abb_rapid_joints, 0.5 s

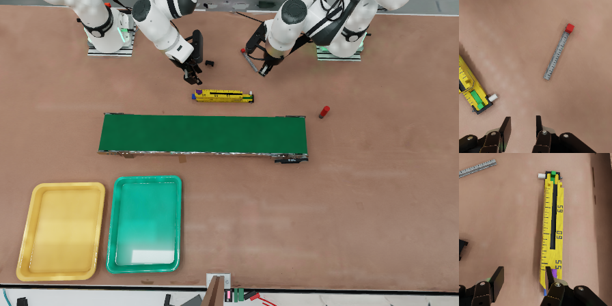R joints 52 5 15 -151 65 175 -92, 231 -99 91, 3 41 -91, 100 5 6, 54. L joints -57 -5 2 -151 -16 144 81, 215 167 117, -17 -8 -98, -83 55 10, 34. Camera 865 19 1036, -32 1 -95, -1 100 1
T_ROB_R: MoveAbsJ [51.5,4.8,15.2,-150.9,65.4,174.7,-91.7], vmax, fine, tool0;
T_ROB_R: g_MoveTo 54.1;
T_ROB_L: MoveAbsJ [-56.8,-5.0,2.0,-150.7,-16.4,143.6,81.3], vmax, fine, tool0;
T_ROB_L: g_MoveTo 34.3;

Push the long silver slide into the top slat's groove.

T_ROB_R: MoveAbsJ [43.1,3.1,11.1,-150.5,99.0,163.2,-130.2], vmax, fine, tool0;
T_ROB_R: g_MoveTo 53.9;
T_ROB_L: MoveAbsJ [-63.2,-8.9,-2.1,-154.8,-21.7,146.5,86.4], vmax, fine, tool0;
T_ROB_L: g_MoveTo 34.7;
